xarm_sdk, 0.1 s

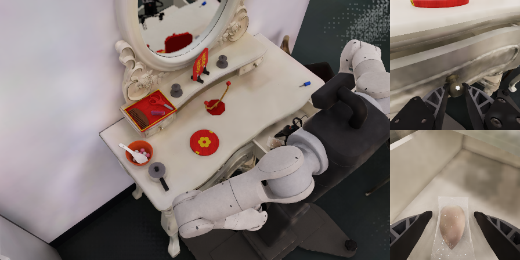R 213 -139 36, 56 32 -76, 50 -87 0, 74. L 214 176 53, 74 -26 -61, -34 -94 0, 22. Camera -124 614 1357, 41 -33 -85, -63 -77 0
right.set_servo_cartesian([213.2, -138.5, 36.4, -179.9, -40.2, 29.9])
right.set_gripper_position(768)
left.set_servo_cartesian([213.6, 175.8, 53.2, -179.8, -52.1, -19.7])
left.set_gripper_position(225)

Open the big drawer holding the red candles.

right.set_servo_cartesian([213.2, -138.5, 36.5, -179.9, -40.3, 29.9])
right.set_gripper_position(773)
left.set_servo_cartesian([201.8, 173.3, 54.2, -180.6, -52.1, -19.3])
left.set_gripper_position(0)
